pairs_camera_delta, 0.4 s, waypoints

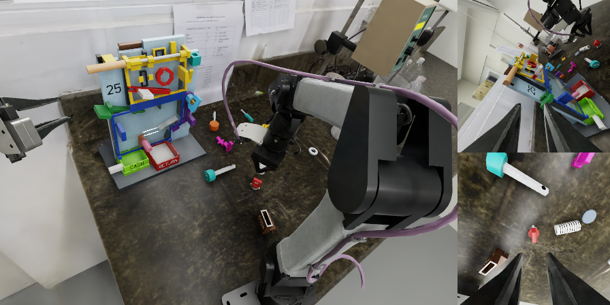R 86 31 664, -21 58 79, 47 -65 60, 28. L -287 -70 432, 71 -41 58, 20 90 40, 28. Camera 597, 20 -64 -74

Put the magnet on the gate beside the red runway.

R: position x=+2 y=+18 z=+23 rotation rx=-4.1 ry=-1.4 rz=-1.4 grip=+1 | L: position x=+0 y=+0 z=+0 rotation rx=-0.1 ry=+0.0 rz=+0.0 grip=-1
